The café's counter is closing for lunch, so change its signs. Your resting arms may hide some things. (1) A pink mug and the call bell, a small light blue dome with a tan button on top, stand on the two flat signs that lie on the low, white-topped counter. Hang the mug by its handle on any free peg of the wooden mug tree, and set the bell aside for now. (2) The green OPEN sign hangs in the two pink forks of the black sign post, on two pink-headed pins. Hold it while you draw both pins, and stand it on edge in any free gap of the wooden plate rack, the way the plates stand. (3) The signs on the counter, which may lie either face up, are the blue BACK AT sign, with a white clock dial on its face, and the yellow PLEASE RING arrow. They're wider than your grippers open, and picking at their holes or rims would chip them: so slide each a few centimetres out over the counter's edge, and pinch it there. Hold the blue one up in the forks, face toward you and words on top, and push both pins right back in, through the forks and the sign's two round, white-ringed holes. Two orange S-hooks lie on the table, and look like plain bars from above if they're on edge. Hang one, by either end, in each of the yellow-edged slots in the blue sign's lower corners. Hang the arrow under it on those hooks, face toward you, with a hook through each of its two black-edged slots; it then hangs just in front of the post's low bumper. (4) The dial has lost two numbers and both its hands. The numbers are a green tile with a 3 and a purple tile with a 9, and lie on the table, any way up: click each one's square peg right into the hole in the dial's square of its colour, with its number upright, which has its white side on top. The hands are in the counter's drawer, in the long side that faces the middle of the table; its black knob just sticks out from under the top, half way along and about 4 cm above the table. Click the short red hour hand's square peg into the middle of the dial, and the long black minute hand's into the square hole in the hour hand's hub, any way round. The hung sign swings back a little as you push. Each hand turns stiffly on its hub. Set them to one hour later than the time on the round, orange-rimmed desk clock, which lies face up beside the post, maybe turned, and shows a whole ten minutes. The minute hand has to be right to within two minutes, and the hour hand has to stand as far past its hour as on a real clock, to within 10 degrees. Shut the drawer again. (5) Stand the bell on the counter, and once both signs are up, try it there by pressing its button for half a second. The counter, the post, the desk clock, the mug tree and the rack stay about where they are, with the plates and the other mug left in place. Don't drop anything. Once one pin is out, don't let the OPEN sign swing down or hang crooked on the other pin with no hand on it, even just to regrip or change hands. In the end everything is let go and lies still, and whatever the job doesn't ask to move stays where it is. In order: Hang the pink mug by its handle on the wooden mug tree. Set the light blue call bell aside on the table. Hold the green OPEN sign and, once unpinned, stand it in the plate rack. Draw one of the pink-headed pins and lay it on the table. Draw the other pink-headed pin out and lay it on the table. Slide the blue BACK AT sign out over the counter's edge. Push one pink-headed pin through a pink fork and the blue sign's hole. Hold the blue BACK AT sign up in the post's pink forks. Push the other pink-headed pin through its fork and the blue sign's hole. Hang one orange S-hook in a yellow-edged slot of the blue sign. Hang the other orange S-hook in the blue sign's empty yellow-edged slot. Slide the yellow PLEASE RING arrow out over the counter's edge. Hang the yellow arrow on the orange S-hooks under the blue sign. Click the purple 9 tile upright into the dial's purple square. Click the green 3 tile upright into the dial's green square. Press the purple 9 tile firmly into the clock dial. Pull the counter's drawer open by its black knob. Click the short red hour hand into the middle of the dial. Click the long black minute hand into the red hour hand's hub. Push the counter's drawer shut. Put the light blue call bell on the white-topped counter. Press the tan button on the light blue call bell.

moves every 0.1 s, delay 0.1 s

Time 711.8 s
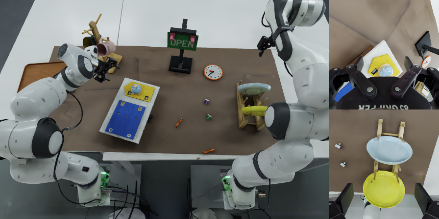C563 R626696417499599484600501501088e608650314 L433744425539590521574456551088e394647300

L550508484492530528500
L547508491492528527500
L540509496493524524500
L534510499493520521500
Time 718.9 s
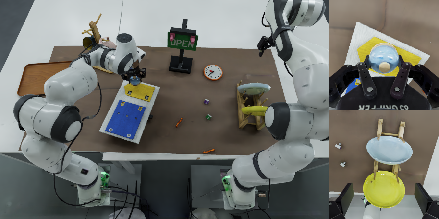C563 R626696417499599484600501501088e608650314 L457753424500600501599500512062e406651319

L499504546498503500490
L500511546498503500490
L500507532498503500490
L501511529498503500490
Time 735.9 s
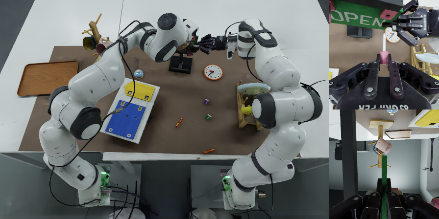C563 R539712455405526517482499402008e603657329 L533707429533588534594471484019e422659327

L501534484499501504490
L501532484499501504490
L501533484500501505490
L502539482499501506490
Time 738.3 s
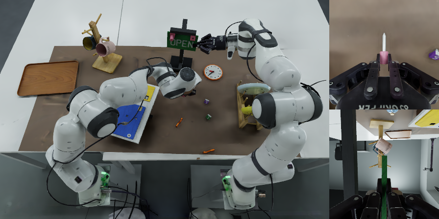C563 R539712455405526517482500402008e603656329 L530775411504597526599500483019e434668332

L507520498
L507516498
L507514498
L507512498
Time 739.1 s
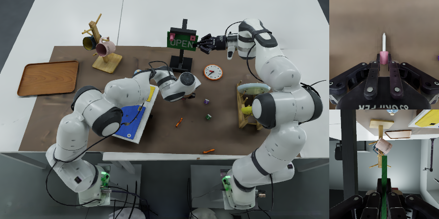C563 R539712455405526517482500402008e603656329 L530783411504597526598501483019e437671334

L506508498
L507505498
L507503498
L507503498
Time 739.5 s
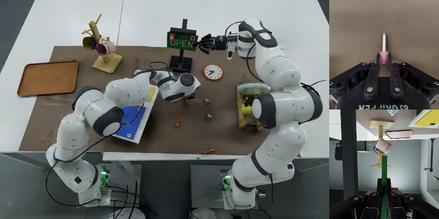C563 R539712455405526517482500402008e603656329 L530784411504597526598501483019e437671335

L506503498
L504503499
L502502500
hold
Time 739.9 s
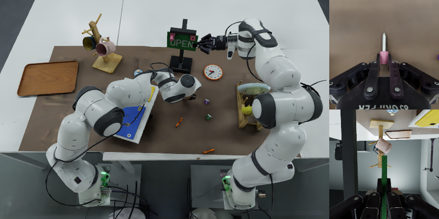C563 R539712455405526517482500402008e603656329 L532785410505596526598500482019e438672335

hold
hold
L500500500500500500518
L500500500500500500518
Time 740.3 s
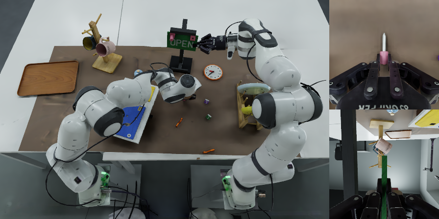C563 R539712455405526517482500402008e603656329 L531785410505596526598500482019e438672335

L500500500500500500518
L500500500500500500508
hold
hold
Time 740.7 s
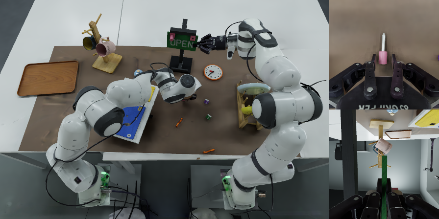C563 R539712455405526517482500402008e603656329 L531785410505596526598500482036e438672335

hold
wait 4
L500483500
L500467500
L498455503
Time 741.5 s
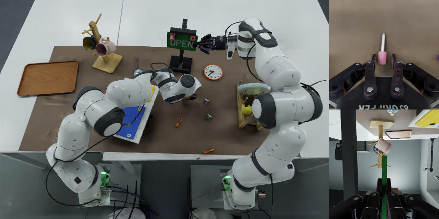C563 R539712455405526517482500402008e603656329 L532784410505596527598500482036e437671334

L493447505
L488439507500501501500
L484434509500501501500
L481427508500502500500
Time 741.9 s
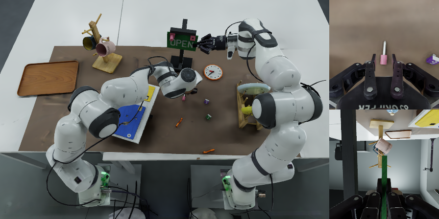C563 R539712455405526517482500402008e603656329 L530768415505595531599500483036e433667331

L480423506499502500500
L480420503499502500500
L480420502499502500500
L481421502499502499500
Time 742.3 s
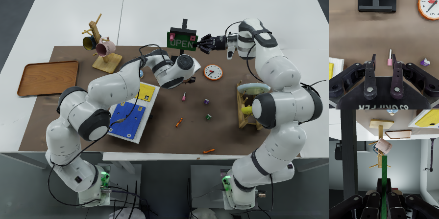C563 R539712455405526517482500402008e603656329 L525748420505593535599501484036e428661327

L482423503499502499500
L482425508499503499500
L482426513499503499500
L483429520498503499500
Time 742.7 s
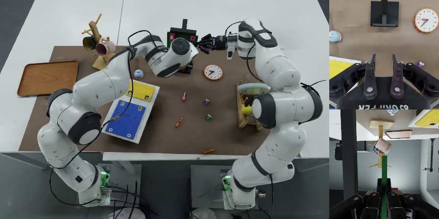C563 R539712455405526517482500402008e603656329 L519724424505592540599501485036e423657323

L483432525498503499500
L485436533498503499500
L487440539498504499500
L491450541497504499500
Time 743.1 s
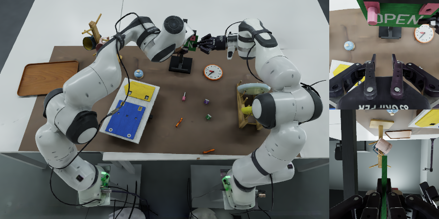C563 R539712455405526517482500402008e603656329 L512702433505590543599502486036e421657324

L496460542497504498500
L503482537496504498500
L507499532496505498500
L510508520495505498500
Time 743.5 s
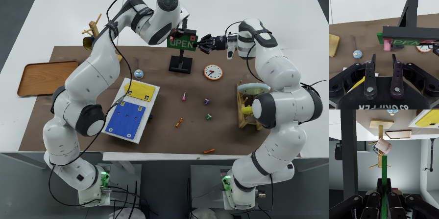C563 R539712455405526517482500402008e603656329 L507690446504589545599503486036e424662331

L510514512495505498500
L509514505495505498500
L507512502496505498500
L506509501496505498500
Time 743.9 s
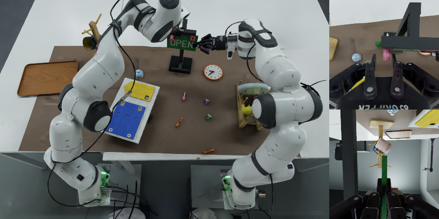C563 R539712455405526517482500402008e603656329 L509694451504590544599503486036e427666336

L506508501497504498500
L505508501497504498500
L505509501497504497500
L505510501497504497500
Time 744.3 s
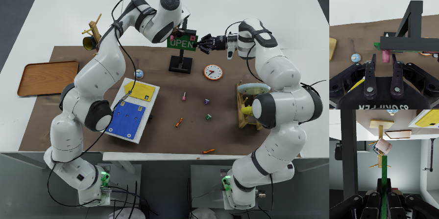C563 R539712455405526517482500402008e603656329 L509697453504590544599503486036e428667337

L505510501497504498500
L504508498496504498500
L504506497496504498500
L503503496497504498500
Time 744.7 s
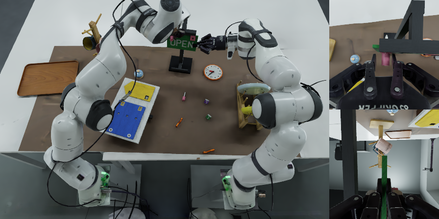C563 R539712455405526517482500402008e603656329 L510699454504590544599503486036e428668338

L503501496497504498500
L503501496497504498500
L503502496497504498500
L502501497497504498500
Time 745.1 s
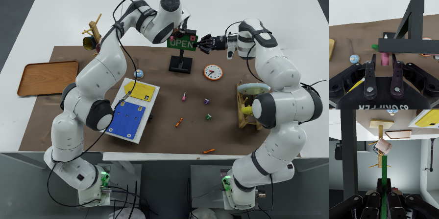C563 R539712455405526517482500402008e603656329 L510699454505590543599502485036e428668338

L501500498498503499500
hold
L500499498
L501499498
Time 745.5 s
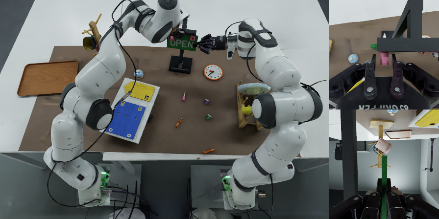C563 R539712455405526517482500402008e603656329 L510699453507591541598500482036e428668338

L501499498
L500499498
L500499498
L500499498
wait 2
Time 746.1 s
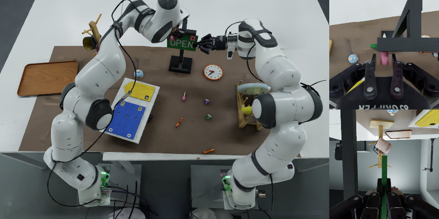C563 R539712455405526517482500402008e603656329 L510699453507591541598500482036e428668338

hold
hold
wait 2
L499501499500500500464
L499501499500500500464
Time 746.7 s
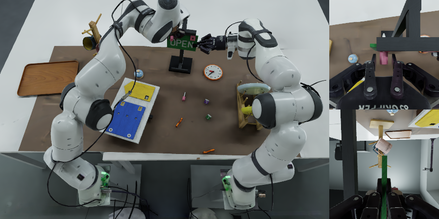C563 R539712455405526517482500402008e603656329 L511699453507591541598500482035e428668338

L499501500500500500467
L500500500500499500482
L500500500500499500483
L500500500500499500483
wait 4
L499500494
L498500488
L497500482
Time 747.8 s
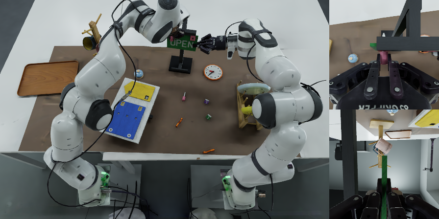C563 R539712455405526517482500402008e603656329 L511699453507591541598500482018e427667337

L496500479
L496500477
L495500477
L495500476
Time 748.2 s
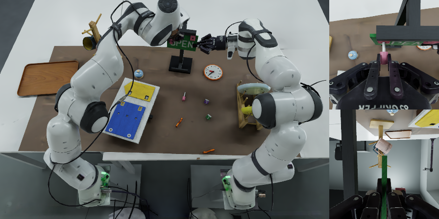C563 R539712455405526517482500402008e603656329 L510699447507591541598501482018e425663333

L495500476
L496500481
L497500483
L498499486
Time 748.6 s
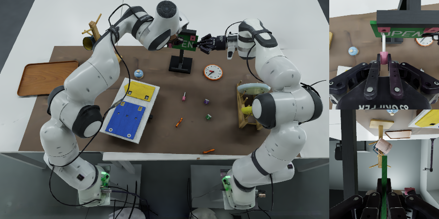C563 R539712455405526517482500402008e603656329 L508699441506591540598501482018e422659328

L499499488
L499499489
L500499490
L500499490
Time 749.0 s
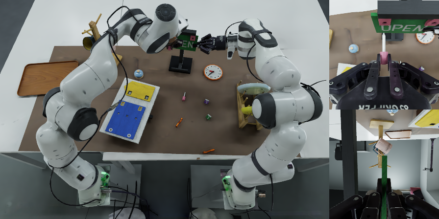C563 R539712455405526517482500402008e603656329 L507699437506591540598501483018e420657325

L500498491
L501498494
L501497497
L502497499
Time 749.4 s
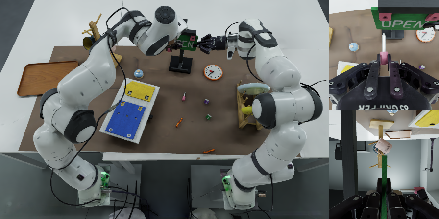C563 R539712455405526517482500402008e603656329 L507700435506591540598501483018e418656323

L503498500
L503498501
L503498501
L502498500
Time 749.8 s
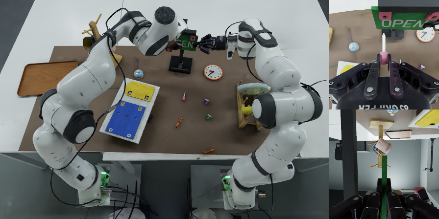C563 R539712455405526517482500402008e603656329 L507700434506591541598501483018e418655322

L501498500
hold
hold
hold
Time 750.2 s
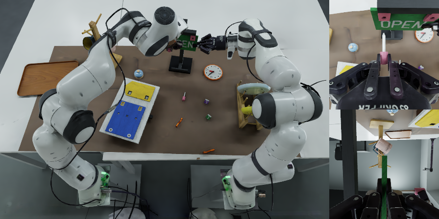C563 R539712455405526517482500402008e603656329 L507699434507591541598500482018e418655322

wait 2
R500507500 L506510495
R500515500 L511520489499500500490
R500522500 L517531483
R500527501 L519537480498501501490
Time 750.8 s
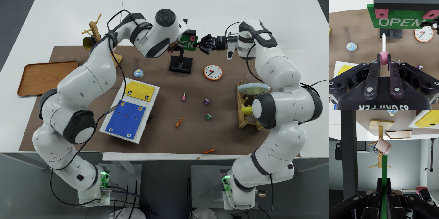C563 R539713454405526517482499402008e603657329 L510703432508591540598499483018e418655322

R499525501 L514530484
R499522501 L514529485499500501490
R500519500 L514529486499500501490
R501517500 L517533485
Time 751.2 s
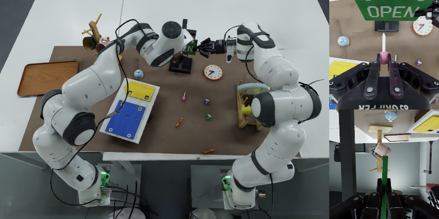C563 R539720453405527516483499401008e603657331 L515713425508592537598499482018e419655321

R501512502 L513526489
R506510495 L515528490500500502490
R510509488 L516530490
R514508481 L520535489500500502490
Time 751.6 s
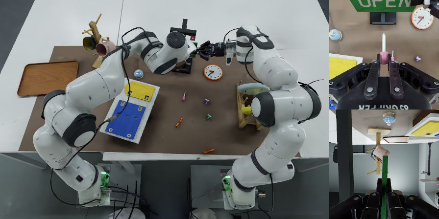C563 R540723452405527516483499401008e603657331 L519721420508593535598498482018e420655320

R513503482 L517529493
R515497478 L518531493500500502490
R517492476 L519532493
R519490472 L521535490500500502490
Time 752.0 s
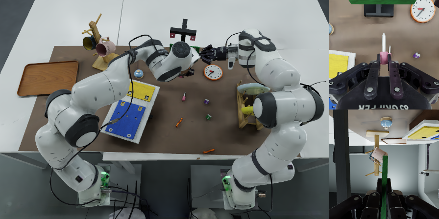C563 R543726447405527516483499401008e604656328 L524731414508594533598498482018e423656321

R517491477 L518528494
R519487479 L519530493
R520483482502501500493 L520531493501501502490
R522480482 L522536490500501502490
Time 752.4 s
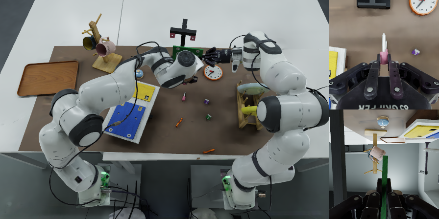C563 R547723442405526517483499402008e605653323 L529740409507595532598498482018e426658322

R519484485 L519529493
R523482482 L520530493
R528480480501499498493 L520532493500500502490
R533477478 L523536490
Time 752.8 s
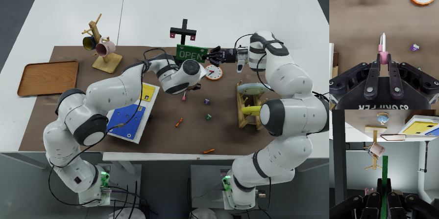C563 R552718439405525517482501402008e606651318 L533749404507595530598499482018e429660324

R528480481 L519529494
R530481479500500499492 L521531494501500501490
R532483476 L521532493500500501490
R537482473500500499492 L523536491
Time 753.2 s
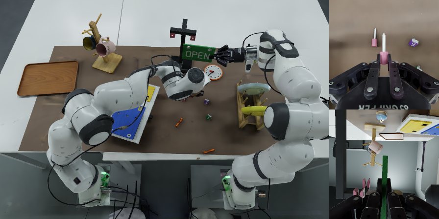C563 R560712434405525517484504401008e608650313 L538758399506596528598499483018e433663325

R531486477 L520529495
R533487475 L521528495501501501490
R534490473500500499493 L521527496500501501490
R539491470 L522528495
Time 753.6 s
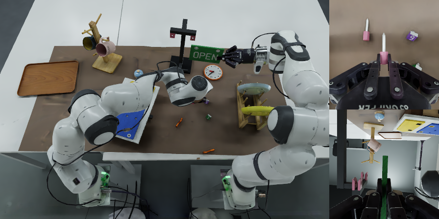C563 R570708428405525516484505401008e609648308 L543768393506596526598499483018e437666326

R531493476 L519522500
R533496475501500499493 L518521503
R534499473502500498493 L516520506
R538502470502499498492 L515521507
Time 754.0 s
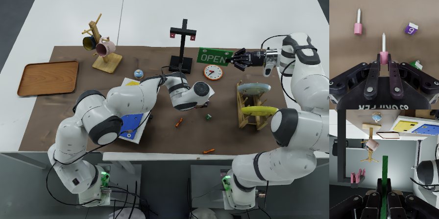C563 R580707422405525516485505401008e610648304 L545774389506597525598499482018e440669327

R531501476 L514517509
R532502475502500499493 L512518510
R533505474 L511518511
R538507471502499499493 L510520512
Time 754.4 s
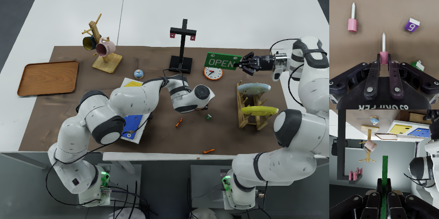C563 R589708415405525516485507401008e612647302 L546779388506597524598499482018e441670328

R530505476 L509516512
R532507477502500499493 L509514513
R533510477 L508511512
R538512474502500499493 L508509513
